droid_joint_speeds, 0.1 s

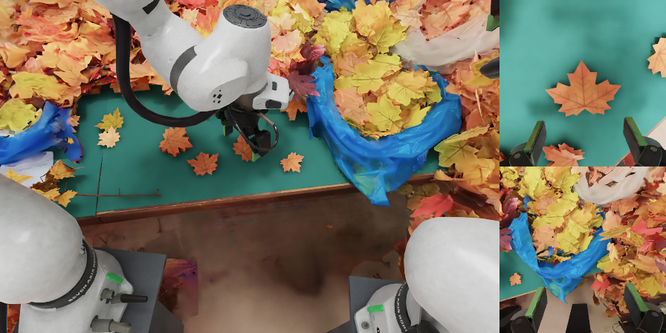R joints -4 -64 -6 -161 -3 126 -6, 347 -358 401, 49 -1 -87, 2 -100 2, 86. L joints -20 12 -16 -149 11 159 -2, 345 42 36, -1 1 -100, -65 -76 0, 86. Camera -119 -9 703, 52 3 -85, 11 -99 3

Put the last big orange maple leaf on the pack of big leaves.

[0.00, 0.00, 0.00, 0.00, 0.00, 0.00, 0.00, 0.00, -0.06, 0.12, 0.09, 0.00, 0.11, 0.12, -0.08, 0.00]
